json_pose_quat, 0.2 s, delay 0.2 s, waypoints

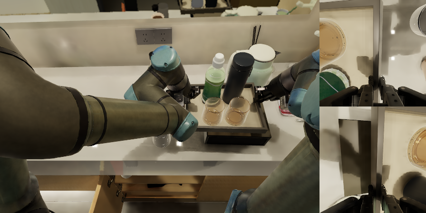R 514 -340 167, 27 24 -93, 0 97 25, 14. L 519 -64 163, 23 -26 -94, 6 97 -25, 13. Camera 2 2 864, 57 5 -82, 2 -100 -4
{"right": {"position": [0.514, -0.340, 0.167], "rotation": [0.134, 0.015, 0.983, 0.126], "gripper": 0.014}, "left": {"position": [0.519, -0.064, 0.163], "rotation": [0.121, 0.016, 0.984, -0.131], "gripper": 0.013}}

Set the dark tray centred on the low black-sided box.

{"right": {"position": [0.512, -0.353, 0.157], "rotation": [0.129, 0.012, 0.983, 0.130], "gripper": 0.000}, "left": {"position": [0.520, -0.078, 0.155], "rotation": [0.126, 0.011, 0.983, -0.134], "gripper": 0.000}}
